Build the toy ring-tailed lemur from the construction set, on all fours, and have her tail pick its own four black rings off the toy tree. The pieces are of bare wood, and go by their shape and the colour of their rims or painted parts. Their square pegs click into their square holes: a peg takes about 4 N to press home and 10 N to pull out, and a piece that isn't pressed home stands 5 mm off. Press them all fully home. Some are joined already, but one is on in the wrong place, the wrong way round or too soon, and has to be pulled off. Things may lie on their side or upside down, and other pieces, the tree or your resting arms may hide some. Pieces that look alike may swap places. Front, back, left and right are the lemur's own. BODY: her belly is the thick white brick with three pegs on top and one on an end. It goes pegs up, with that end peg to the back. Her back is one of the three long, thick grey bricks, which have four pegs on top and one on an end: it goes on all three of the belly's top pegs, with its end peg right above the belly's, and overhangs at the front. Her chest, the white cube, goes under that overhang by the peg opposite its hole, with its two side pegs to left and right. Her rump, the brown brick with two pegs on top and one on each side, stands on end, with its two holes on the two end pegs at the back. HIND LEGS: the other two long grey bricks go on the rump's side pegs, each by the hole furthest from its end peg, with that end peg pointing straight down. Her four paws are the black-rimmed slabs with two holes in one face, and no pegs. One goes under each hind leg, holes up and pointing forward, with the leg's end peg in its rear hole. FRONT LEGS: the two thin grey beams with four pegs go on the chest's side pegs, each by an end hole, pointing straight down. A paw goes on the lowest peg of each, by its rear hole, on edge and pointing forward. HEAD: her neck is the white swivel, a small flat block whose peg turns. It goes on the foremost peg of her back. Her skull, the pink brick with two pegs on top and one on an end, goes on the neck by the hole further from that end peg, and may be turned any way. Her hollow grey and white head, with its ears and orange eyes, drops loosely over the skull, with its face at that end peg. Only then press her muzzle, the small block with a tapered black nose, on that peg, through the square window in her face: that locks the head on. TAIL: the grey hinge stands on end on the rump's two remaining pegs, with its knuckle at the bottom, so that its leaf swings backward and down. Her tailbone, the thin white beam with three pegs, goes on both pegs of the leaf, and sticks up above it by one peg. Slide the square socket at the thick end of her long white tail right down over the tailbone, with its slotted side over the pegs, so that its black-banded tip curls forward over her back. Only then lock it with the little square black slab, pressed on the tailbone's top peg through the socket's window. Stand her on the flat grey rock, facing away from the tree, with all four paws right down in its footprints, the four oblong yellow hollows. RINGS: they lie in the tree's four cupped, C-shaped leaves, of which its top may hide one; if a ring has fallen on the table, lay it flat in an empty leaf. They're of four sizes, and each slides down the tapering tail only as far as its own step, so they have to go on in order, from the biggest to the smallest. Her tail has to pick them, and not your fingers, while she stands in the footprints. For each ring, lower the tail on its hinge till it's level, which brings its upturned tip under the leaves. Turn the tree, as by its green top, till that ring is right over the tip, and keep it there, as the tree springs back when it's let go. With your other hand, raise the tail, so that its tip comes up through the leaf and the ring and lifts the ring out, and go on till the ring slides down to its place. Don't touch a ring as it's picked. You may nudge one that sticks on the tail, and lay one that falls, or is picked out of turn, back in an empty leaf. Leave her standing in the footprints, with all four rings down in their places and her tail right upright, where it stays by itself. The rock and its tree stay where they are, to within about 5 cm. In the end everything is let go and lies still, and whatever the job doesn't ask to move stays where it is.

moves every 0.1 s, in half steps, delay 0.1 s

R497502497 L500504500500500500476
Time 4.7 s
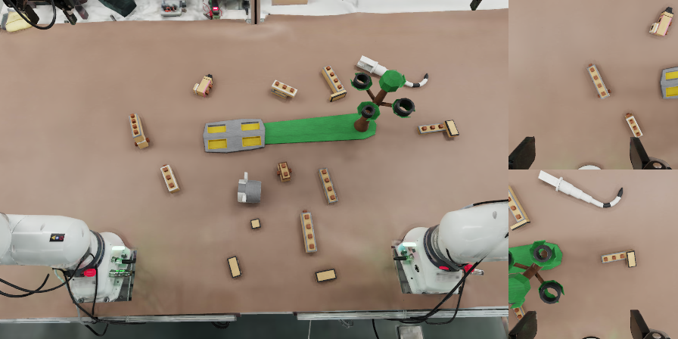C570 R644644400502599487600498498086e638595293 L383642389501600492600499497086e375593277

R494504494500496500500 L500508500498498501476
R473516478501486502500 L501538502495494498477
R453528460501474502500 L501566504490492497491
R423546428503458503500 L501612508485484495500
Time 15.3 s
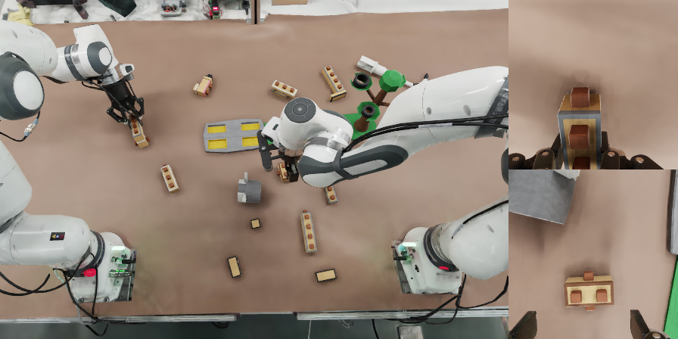C570 R527742338500600500481500598086e610602298 L389755383522583449592500539031e374618326

L508410480503500501490
L528404447506500506490
L546408417510500511490
L574426371516498515490
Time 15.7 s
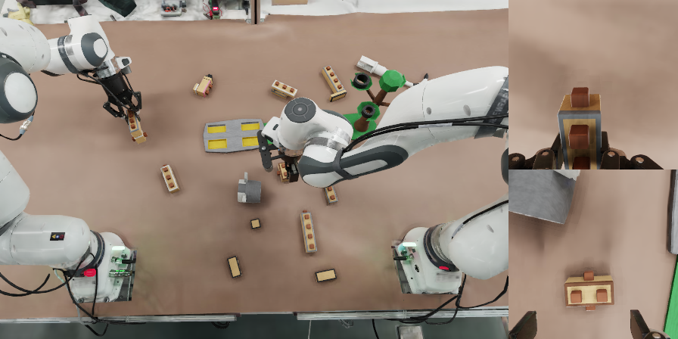C570 R527742338500600500481500598086e610602298 L390746382521584450592500539031e375613321

L592442339519498518490
L597454318526498518490
L597458309528498518490
L592460309530496512490
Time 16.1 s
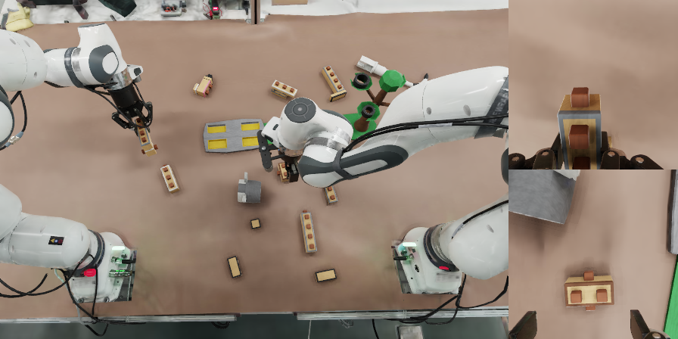C570 R527742338500600500481500598086e610602298 L406738364515589456592503539031e379601302

L588460315531494510490
L576472330530494506490
L565482346527494505490
L542512382523494504490
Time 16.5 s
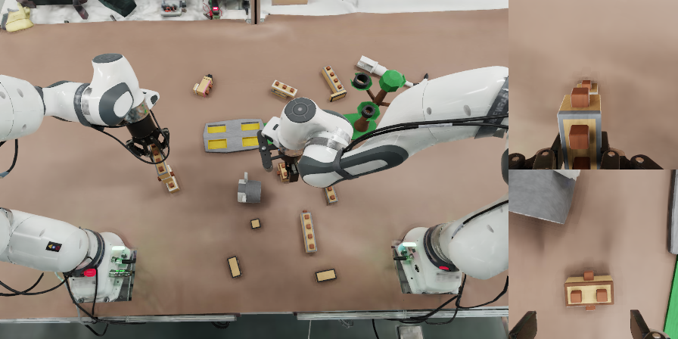C570 R527742338500600500481500598086e610601298 L423733339512593466592502540031e380594277

L523536417520496503490
L504552454514496503490
L496558476510496503490
L494544489505496502490
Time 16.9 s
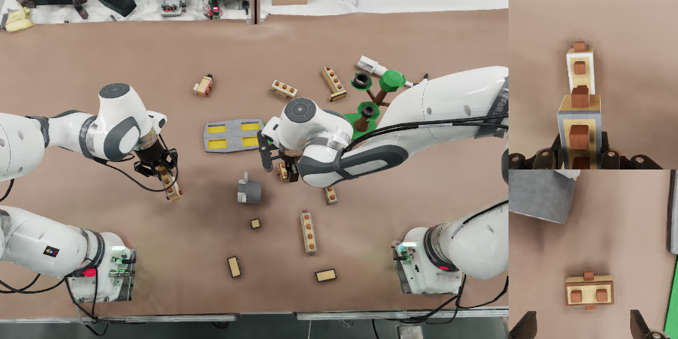C570 R527742338500600500481500598086e610601298 L428737326512596474592500540031e379593266

L496532495
L501522496
L501514497
L501510497
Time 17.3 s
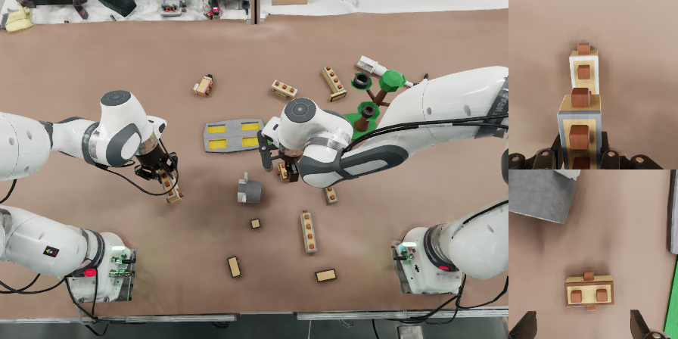C570 R527742338500600500481500598086e610601298 L427741325512596475591500541031e380593268

L501508497
L501506497
L501506497
L501506497
L501506497
L501506497
L501508497
L501506496
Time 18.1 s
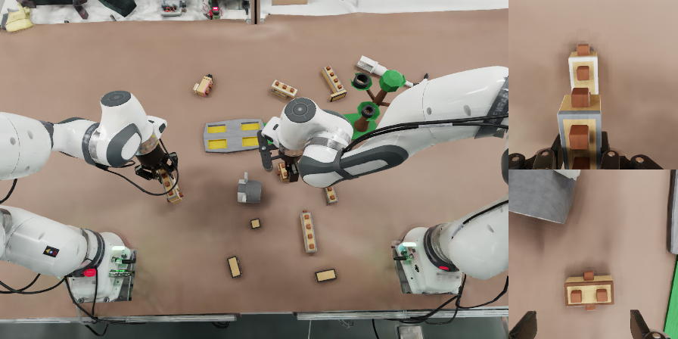C570 R527742338500600500481500598086e610601298 L427742326512596475591499541031e380593268

L501506496
L501504496
L501504497
L499504498
L499504498
L499502496
L499502496
hold
hold
L499502496
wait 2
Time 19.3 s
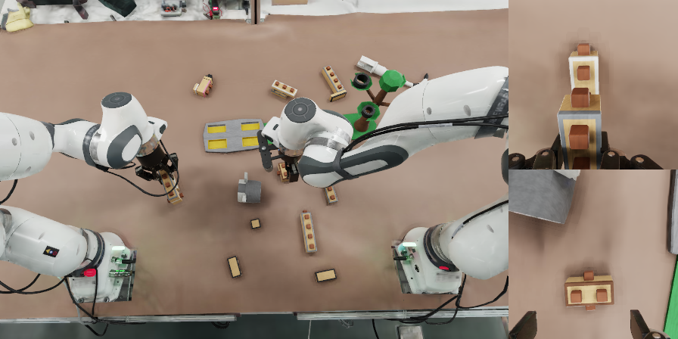C570 R527742338500600500481500598086e610601298 L427742325512596475591500541031e380593268

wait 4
L498504507
L496508512
L496508512
L492510514
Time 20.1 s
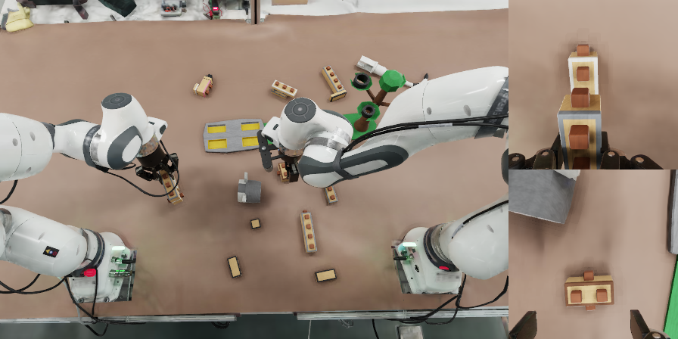C570 R527742338500600500481500598086e610601298 L428743326512596476591499542031e380593269

L491512516
L490512519
L487514522500498500490
L486514526
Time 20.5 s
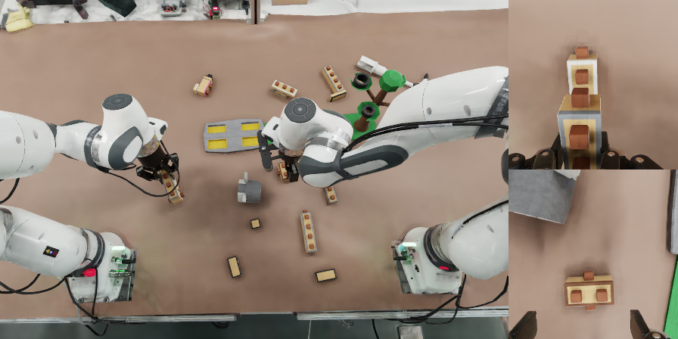C570 R527742338500600500481500598086e610601298 L428744326512597477591499542031e381593270

L485512524
L487508522
L488506519
L489502517
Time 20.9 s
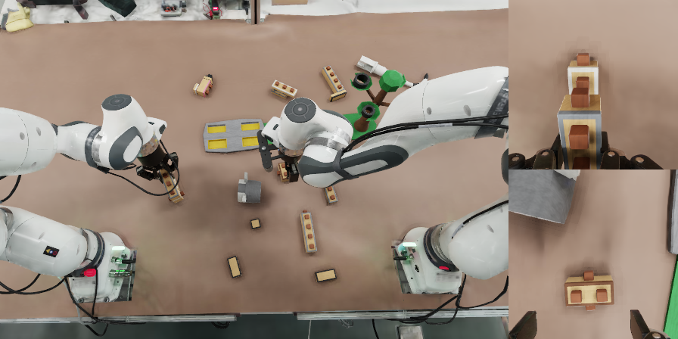C570 R527742338500600500481500598086e610601298 L427745327512597477590499544031e381593272

L491502516
L491502516
L491502516
L491502516
L491502516
L491502516
L494500513
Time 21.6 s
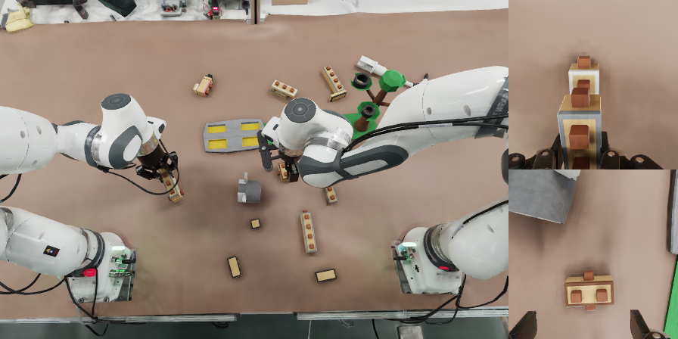C570 R527742338500600500481500598086e610601298 L426745328512597478590499544031e381593273

L496500506
hold
hold
L499498496
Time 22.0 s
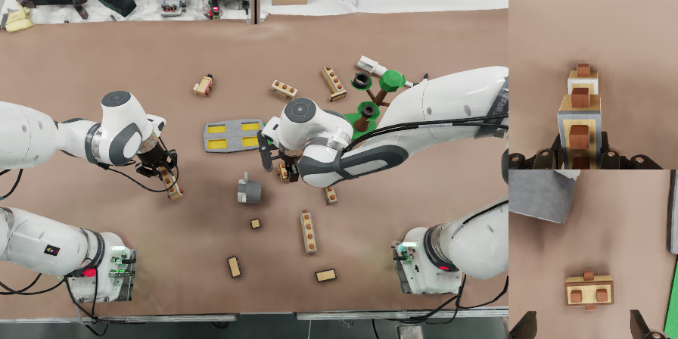C570 R527742338500600500481500598086e610601298 L426746330512597477590499543031e381593275

L499496496
L499496496
L499496496
L499496496
L499496496
L499496496
L499496498
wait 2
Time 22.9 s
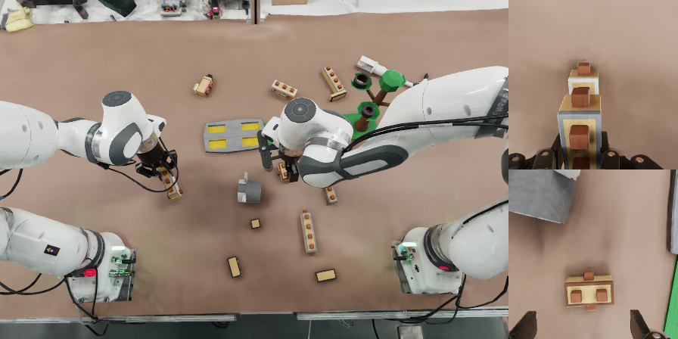C570 R527742338500600500481500598086e610601298 L426746330512596477590499543031e382593275

hold
L498502501
L497506503
L496508506498500501490
L495512510
L496512508
L500512506
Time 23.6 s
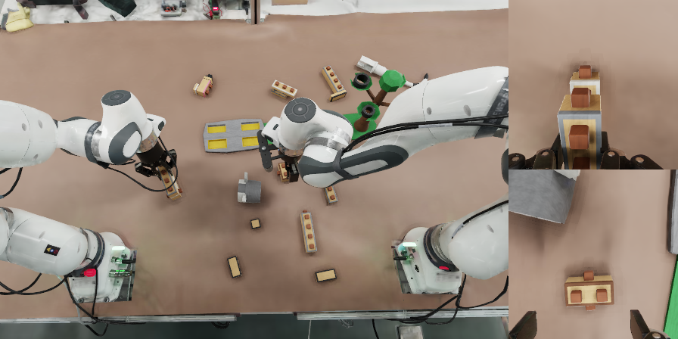C570 R527742338500600500481500598086e610601298 L425746330512596476591500542031e382593275

L503510503
L503508503
L503506501
L503506501
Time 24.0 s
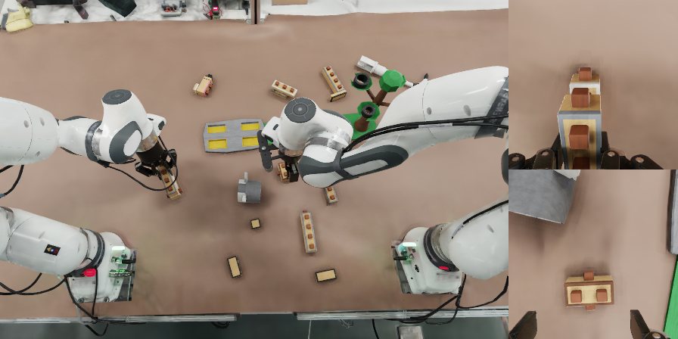C570 R527742338500600500481500598086e610601298 L425747331512596476591500542031e382594277

L501506502
L501506502
L501504502
L501504502
L501504504
L501504502
L501504502
L501504502
L501504502
L501504502
L501504502
L501504502
L501504502
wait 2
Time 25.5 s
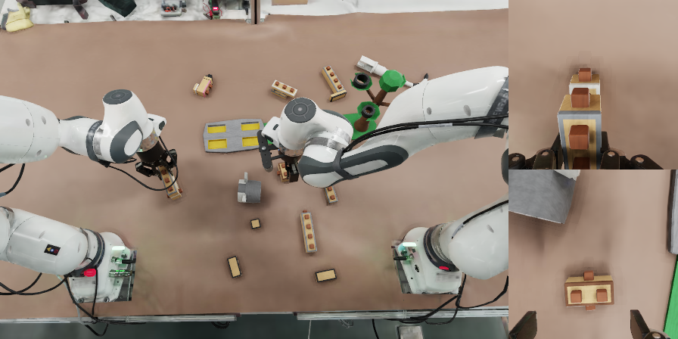C570 R527742338500600500481500598086e610601298 L425747331512596475591500543031e382594278

hold
hold
L501504502
L501508502500502500490
L500508500
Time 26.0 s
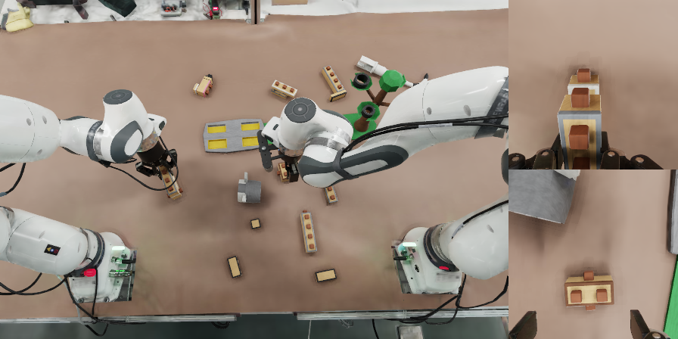C570 R527742338500600500481500598086e610601298 L425747331512596476591500542031e382594278

L500506500
hold
hold
hold
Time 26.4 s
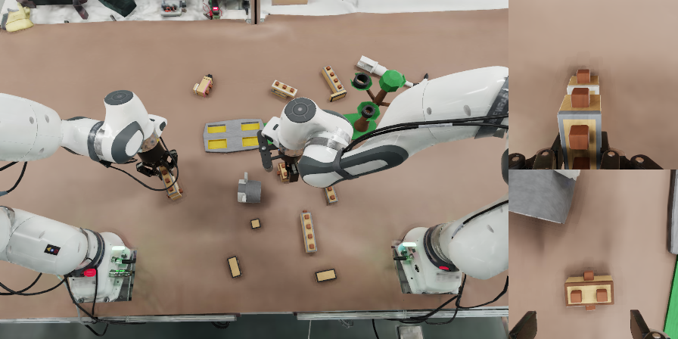C570 R527742338500600500481500598086e610601298 L425748331511596475591500542031e383594279

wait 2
L500502500
hold
L500504500
L500506500
L500508500
L499508498
L499508498
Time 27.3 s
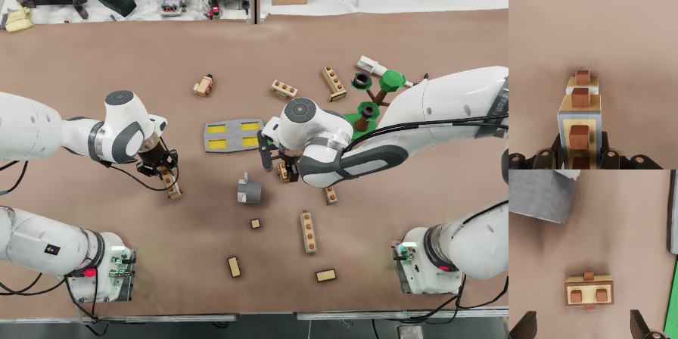C570 R527742338500600500481500598086e610601298 L425749331511596475591500542031e383594280

L499508498
L499506498
L499506498
L499506498
L499506498
L499506498
L499506498
L499506498
L499506498
L497518497
L494532496498500501490
L493538492497500503490
L492542490
L489550487
L488556485495500504490
L487562481493500505490
L484568478493500505490
L484568478493500505490
L484568478493500505490
L486564480493498505490
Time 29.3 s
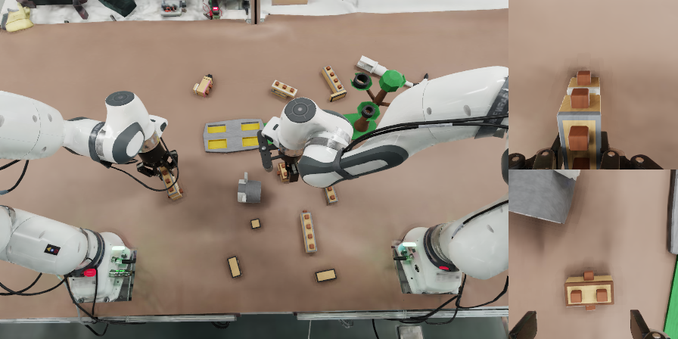C570 R527742338500600500481500598086e610601298 L425751331511596475591500541031e383594281

L488546479492498503490
L500500500500500500490
hold
L500498500
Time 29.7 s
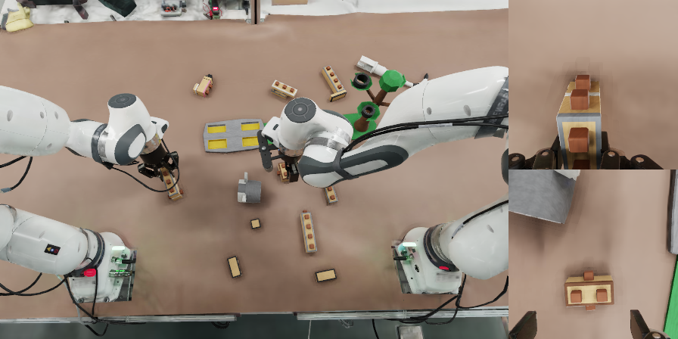C570 R527742338500600500481500598086e610601298 L425752331511596475591501541032e384595284

L499496498
L499494498
L499492498
L499490496
L499488496
L499488496
L499482496
L501476496500498500490
L501476496
L501476496
L500478494
L500478494
L498478494
L498480494
L498480494
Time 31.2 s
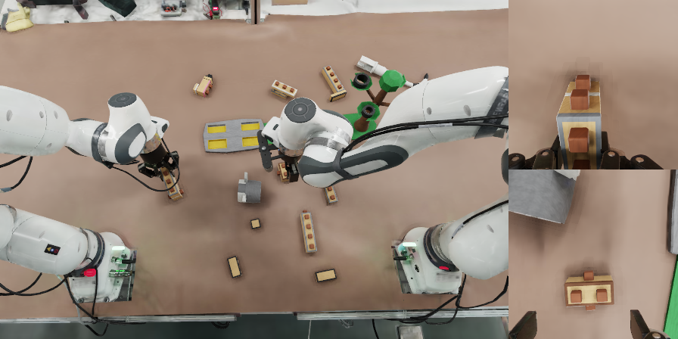C570 R527742338500600500481500598086e610601298 L425752331511596475591501541032e384595284

L498480494
L498480494
L498480494
L499482496
L499488496
L498494494
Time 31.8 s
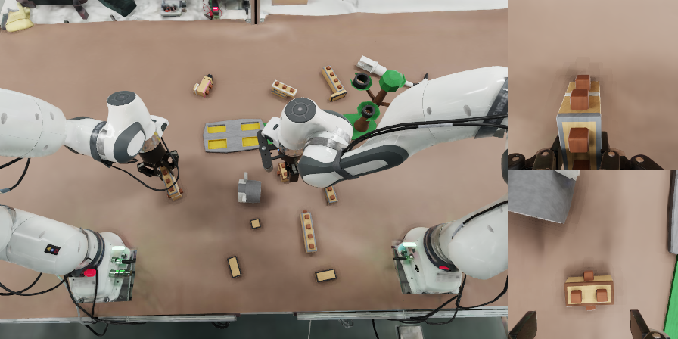C570 R527742338500600500481500598086e610601298 L425750331511596475591501541032e383594282

L497500492
L497504492
L497504492
L497504492
L497504492
L497504492
L497504492
L497504492
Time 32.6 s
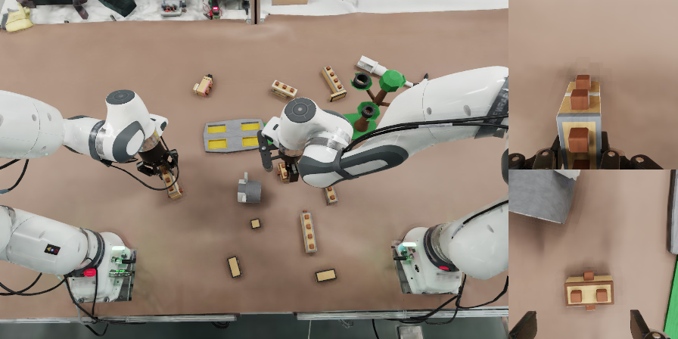C570 R527742338500600500481500598086e610601298 L425749331511596475591500541032e383594281

L498504494
hold
hold
hold
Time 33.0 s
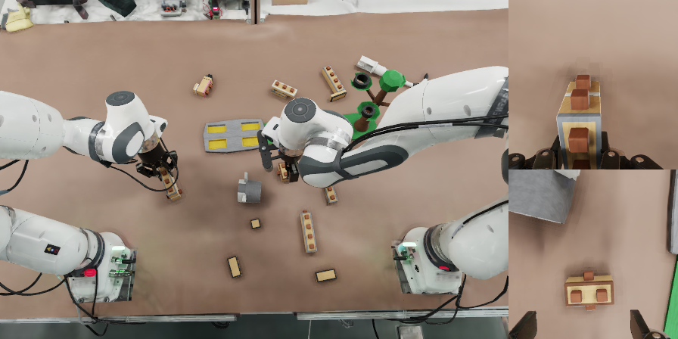C570 R527742338500600500481500598086e610601298 L424750331510596474591501541031e383594281

hold
L498504494
L496508489502502499490
L493514488
L495516487
L498520488500504500490
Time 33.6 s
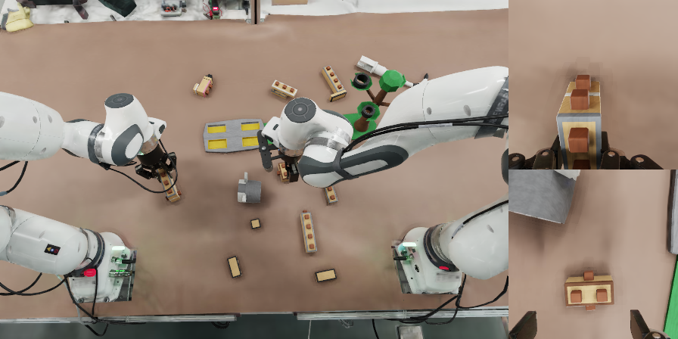C570 R527742338500600500481500598086e610601298 L423751329510596474591501542031e383594281

L500522489
L501524491497504499490
L501528491
L504526494
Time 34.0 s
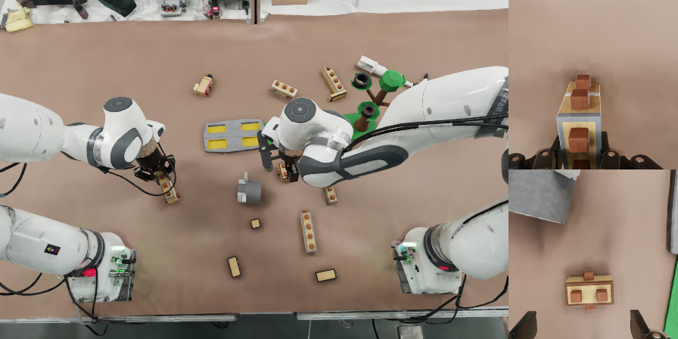C570 R527742338500600500481500598086e610601298 L422752328510596475591502542031e383594281

L508524497497506499490
L508522499497506499490
L508522499496506499490
L513506506499506498490
L517492511501506496490
L520480514501506496490
L522468520502506495490
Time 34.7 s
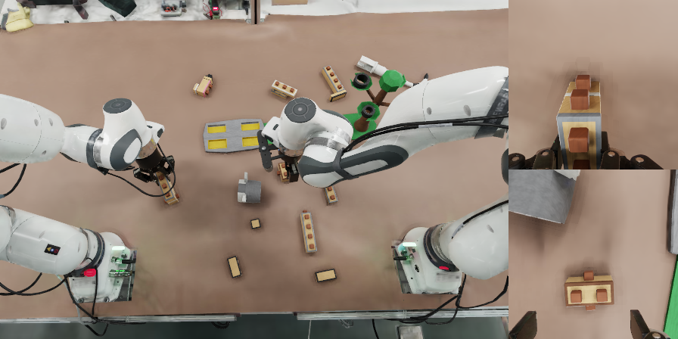C570 R527742338500600500481500598086e610601298 L422752328510596475590502543031e383594280

L520472514501506496490
L516478509501506496490
L512486504
L511492500497506499490
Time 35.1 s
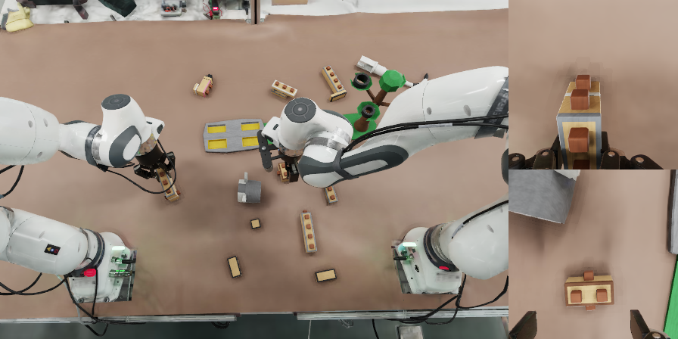C570 R527742338500600500481500598086e610601298 L423749330511597477590500543031e382594278

L510496498497506499490
L510496498497506499490
L511496500497506499490
L511496500
L511496500
L511496500
L511496500
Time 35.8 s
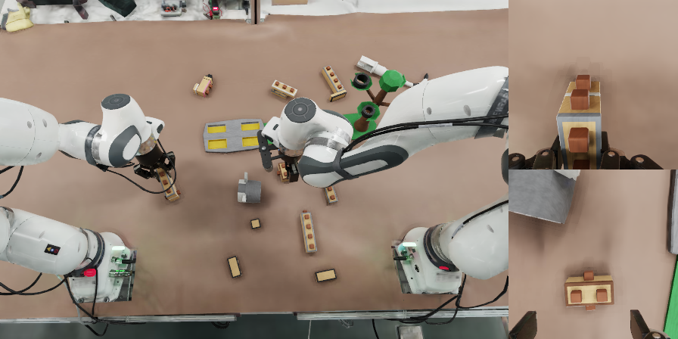C570 R527742338500600500481500598086e610601298 L423749330511597477591500542031e382594277

L509498501
L507498502
L504500501
hold
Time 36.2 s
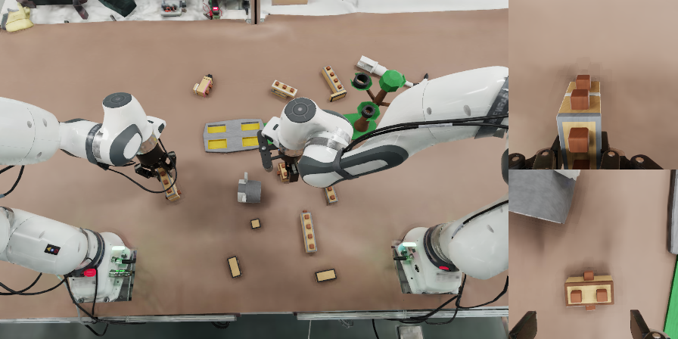C570 R527742338500600500481500598086e610601298 L424748330511596476591500541031e382594277

hold
hold
hold
hold
hold
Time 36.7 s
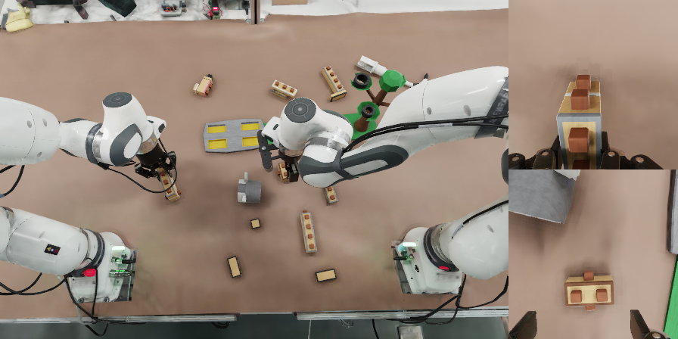C570 R527742338500600500481500598086e610602298 L424748330511596476592500540031e382594277

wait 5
R500524500500498500500
R498546501
R496566501500496500500
R493576505
R491576505
R491568503
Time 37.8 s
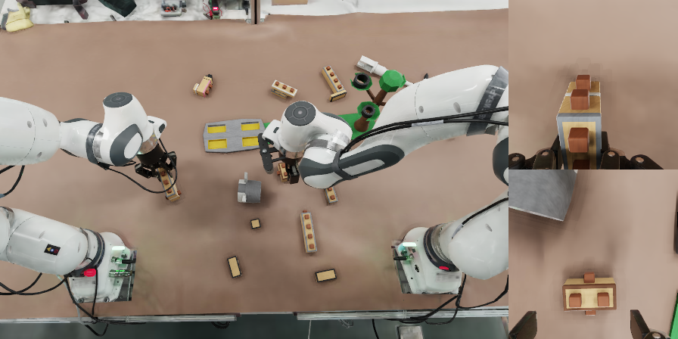C570 R528748338500600499479501598086e608603301 L424748330511596476592500540031e382594277

R488556502
R485546501
R484538502
R482530504
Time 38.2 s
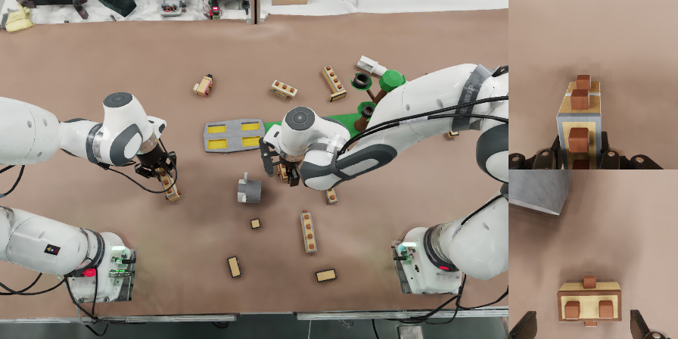C570 R529754338500600498478502598086e606606305 L424748329511596475592500540031e382594278

R483530506
R483532506
R485532505
R484532504
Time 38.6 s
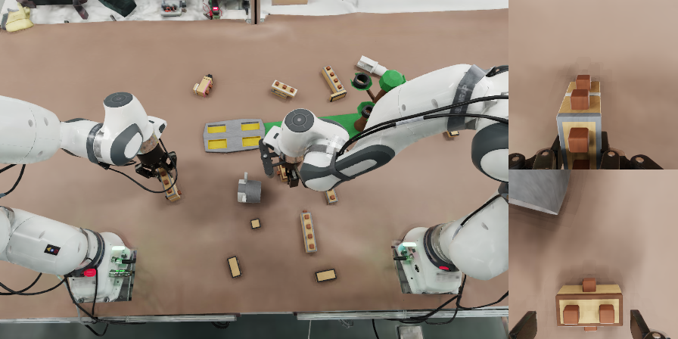C570 R529756338500600499478501598086e605607306 L424749330511596475592500540031e382594278

R484530504
R484526504
R485522505
R485520505
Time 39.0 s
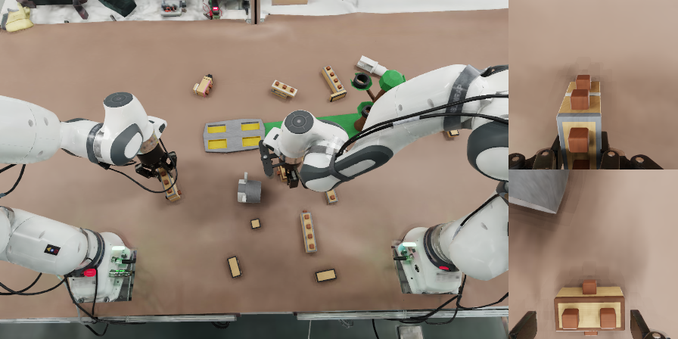C570 R529758338500600498478502598086e604608306 L424749330511596475592500540031e382594278

R485518505
R485518505
R484518504
R486518503
R490514502
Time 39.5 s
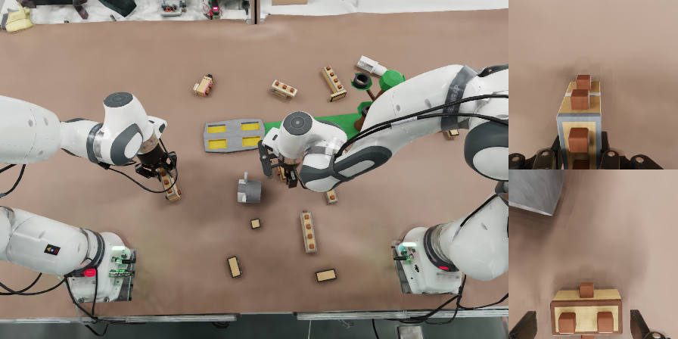C570 R528758338500600500478500598086e603609307 L424749330511596475592500540031e382594278

R492510503
R495506504
R497504503
R496504501
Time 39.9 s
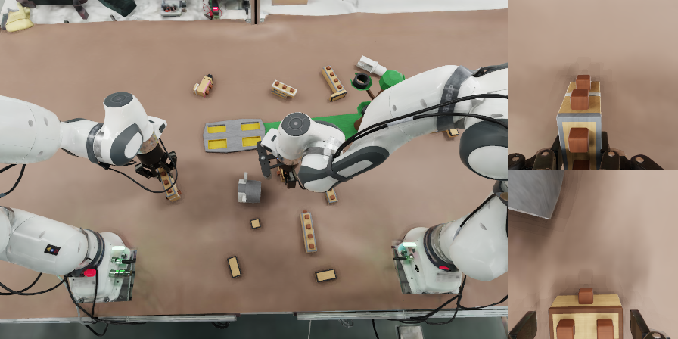C570 R527759338500600499479501598086e602609308 L424749330511596475592500540031e382594278

R496504501
R496504501500500500460
R496504501500500500460
R498504501500500500460
R498504501500500500460
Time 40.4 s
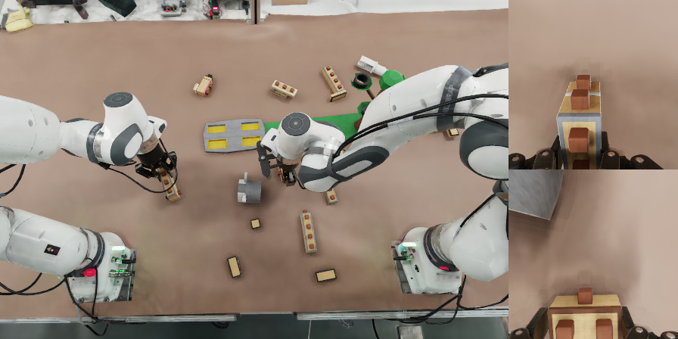C570 R527759338500600500479500598065e602609308 L424749330511596475592500540031e382594278

R498506501500500500460
R498504501500500500460
R498504501500500500460
R498504501
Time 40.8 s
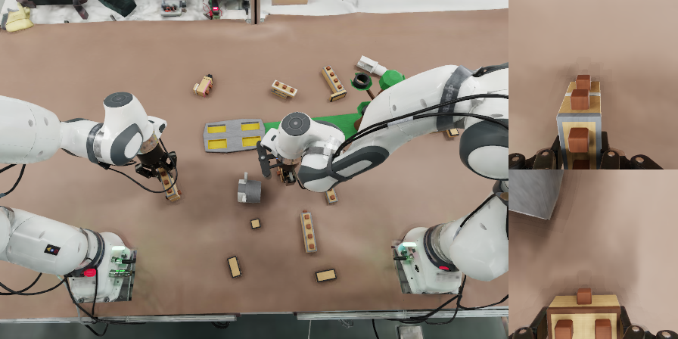C570 R527759338500600500478500598063e603609307 L424749330511596475592500540031e382594278

R498504501
R498504501
R498504501
R498504501
R498504501
R498504501
R500504500
R499504498
R499504498
R499504498
R499504498
R499502498 L500498500
R499500498 L500496500
R499482498 L500478500
R499466498 L500462500
R496434501499504503490 L506434504503504497490
R498404501499506503490 L511410507506510494490
R493370509494520506490 L524394515514526486490
R487344517491532510490 L537388520520540478490
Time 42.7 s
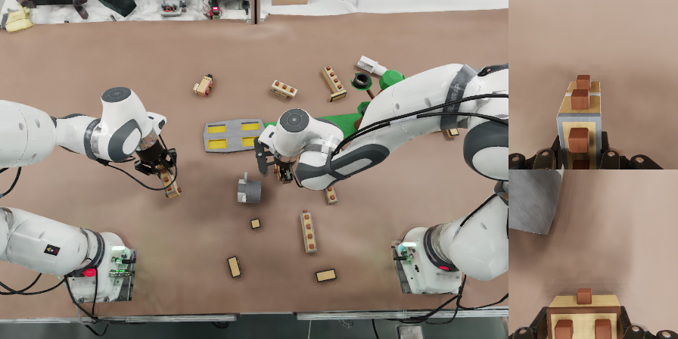C570 R523754339498600499482500598063e604608306 L426743331512596476593498537031e380593273

R475328530485546516490 L552392526528554473490
R465324538478558521490 L560398531531564469490
R456326542472564523490 L565406534536568470490
R450330544468570524490 L570410540540570470490
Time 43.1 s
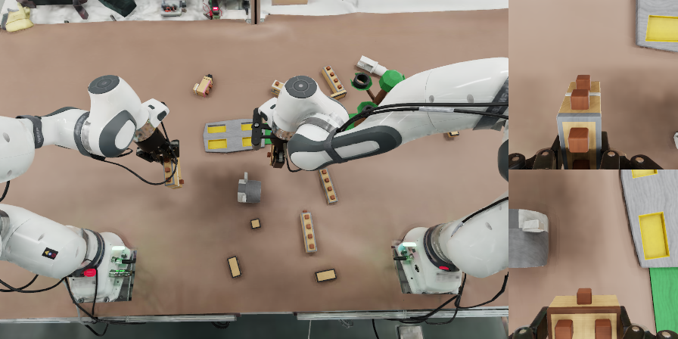C570 R516732345487599494508507599063e611602300 L434728336520597485598481509031e375593261

R443332542464572524490 L571412542543572472490
R437334538460574523490 L573412544544572473490
R435332537454572521490 L573412544546570475490
R433330537451570522490 L574410545549570476490
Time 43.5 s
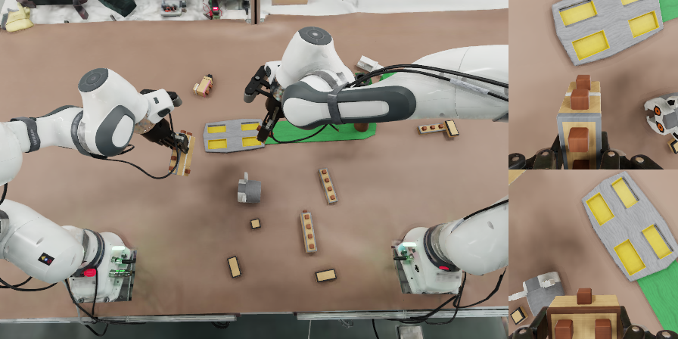C570 R507708354471595486543526586063e615600297 L445717343531595497590470467031e371593258

R431330538448568521490 L574410545550570480490
R430332541444566521490 L574410545553568481490
R426352536445560518490 L573410544553566483490
R422372533447552517490 L571412542553564483490
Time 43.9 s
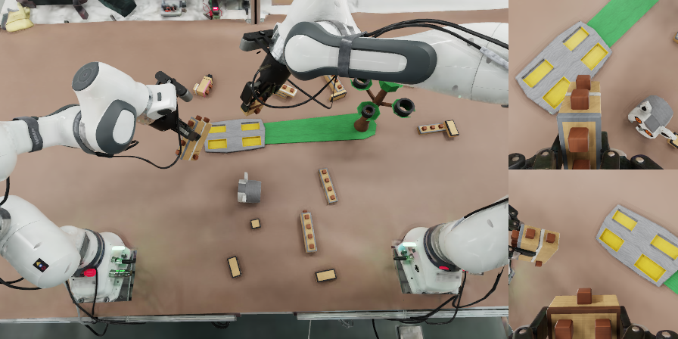C570 R497684362455587479567548556063e615600299 L457705350542590508567475431031e367594259

R423422515457538516490 L560424536546554487490
R423462500466526512490 L550436533539544490490
R434496483476512511490 L534454524525528493490
R439512473484504508490 L523470517516518496490
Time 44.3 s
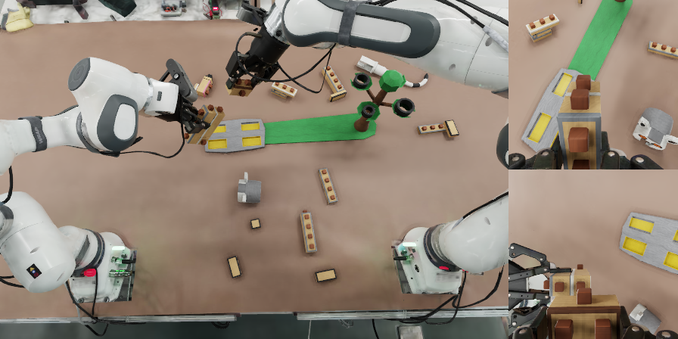C570 R488675367446580474574560530063e613603304 L466695354551584516544490411031e364594261

R452504475490502508490 L514482514509508497490
R463492480495500508490 L509486512506504498490
R476480485496500508490 L506490511
R483472487496500508490 L505490509
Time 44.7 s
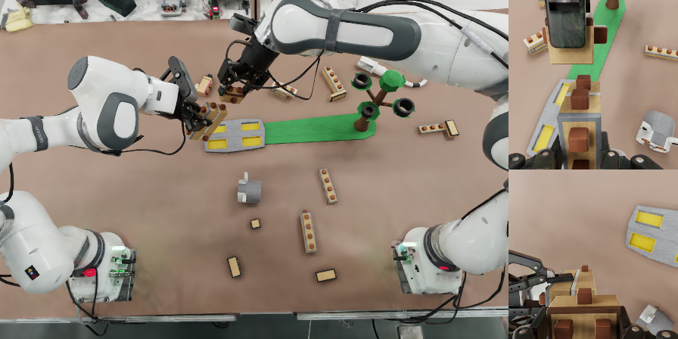C570 R483680365445579472575561527063e610606308 L467693355553583517540493409031e363594262

R485470488496500508490 L505490509
R487472488496500508490 L505490509
R487474488496500508490 L505490509
R487474488496500508490 L505490509
